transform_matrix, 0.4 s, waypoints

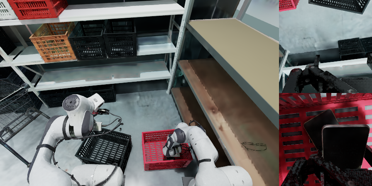R 363 -218 67, -22 -4 -97, -2 100 -4, 75. L 343 359 912, 46 0 -89, 1 100 1, 87. Camera -129 78 1607, 68 3 -73, 3 -100 -1
right matrix: -0.974 -0.023 -0.224 0.363 -0.013 0.999 -0.045 -0.218 0.225 -0.041 -0.974 0.067; gripper: 0.075
left matrix: -0.886 0.010 0.464 0.343 0.013 1.000 0.004 0.359 -0.464 0.010 -0.886 0.912; gripper: 0.087

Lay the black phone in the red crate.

right matrix: -0.975 -0.022 -0.223 0.369 -0.012 0.999 -0.046 -0.217 0.224 -0.042 -0.974 0.059; gripper: 0.053
left gripper: 0.088
